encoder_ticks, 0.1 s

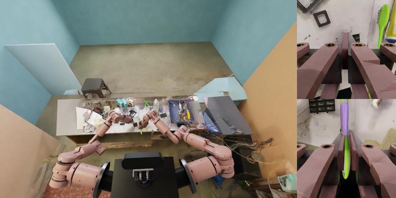R joints -35 116 81 -43 1 80 28, 427 43 26, 19 19 -96, 22 -96 -14, 7. L joints -121 -99 115 -84 -24 83 -55, 498 120 20, 18 -45 -88, 11 -88 47, 0. Camera -118 -22 1187, 62 -2 -79, -4 -100 -1
1647,3367,2969,1563,2061,2953,2363,7,673,923,3351,1092,1773,2987,1424,0

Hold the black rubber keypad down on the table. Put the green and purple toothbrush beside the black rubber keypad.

1657,3367,2980,1599,2058,2927,2359,0,673,923,3351,1092,1773,2987,1424,0
